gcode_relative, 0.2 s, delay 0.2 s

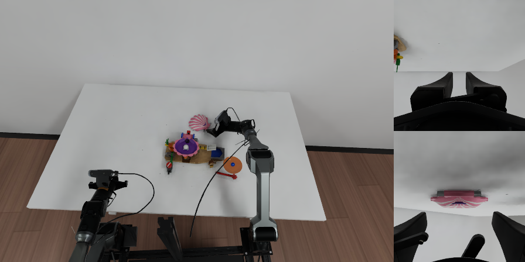R 582 -135 55, 46 69 -56, -83 55 -1, 91. L 217 314 175, 81 7 -59, -7 100 2, 18. Camera -156 -22 1053, 57 -2 -82, 1 -100 3

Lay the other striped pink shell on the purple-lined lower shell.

T1 G91 G1 X2.2 Y3.7 Z-4.8 A0.1 B-0.1 C0.2 S91.9
T2 G91 G1 X0.0 Y0.0 Z0.0 A0.0 B0.0 C0.0 S18.3
